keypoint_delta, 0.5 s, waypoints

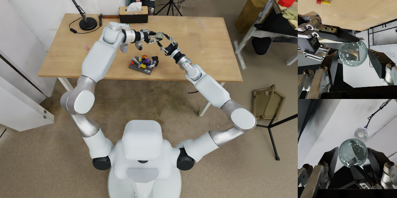R 71 649 770, -66 -26 70, -67 62 -41, 50. L 63 643 768, 79 39 47, -52 3 85, 50. Camera 877, 1 88 48, 100 -1 0

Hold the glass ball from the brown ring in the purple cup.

R500500500509490505489509492 L499500501508499488494500510
